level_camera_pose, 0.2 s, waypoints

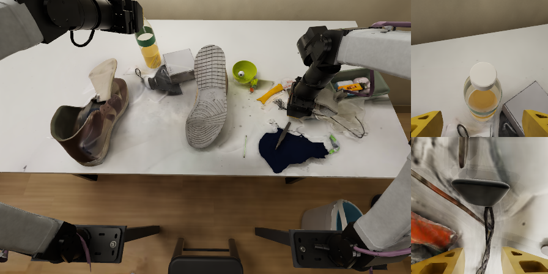R 265 526 316, -1 100 -1, -31 -1 -95, 26. L -198 321 457, 16 59 79, 98 -1 -20, 58. Camera 542, -1 92 39, 100 1 0
R566632329499600499469499405026 L450580364516559579598499480058

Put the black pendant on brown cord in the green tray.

R566632329499600499468499405026 L451580364516559579598499480058
